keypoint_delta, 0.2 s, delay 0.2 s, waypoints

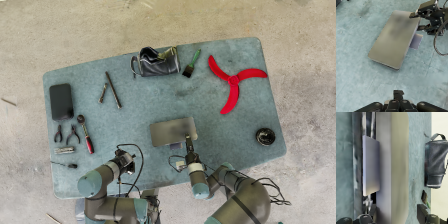R 106 1146 5, -14 56 81, -10 -83 55, 62. L -169 982 -84, 31 93 21, 57 0 -82, 0. Camera 1233, 0 99 13, 100 0 0

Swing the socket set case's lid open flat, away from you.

R497472512500496502501503497 L501499500498501500498501500
